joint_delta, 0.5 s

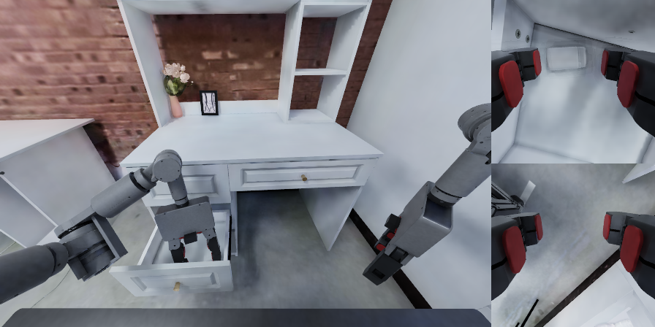R joints -22 37 60 -112 94 132 11, 385 -427 -240, 1 2 -100, 67 -74 -1, 106. L joints -140 -91 143 -84 -57 113 96, 438 183 -374, -22 -11 -97, -25 97 -5, 106. Torso joints 118. Base. Camera 129 0 317, 83 1 -56, 0 -100 -1

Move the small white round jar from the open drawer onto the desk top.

L505500501500504497502500 B500500500
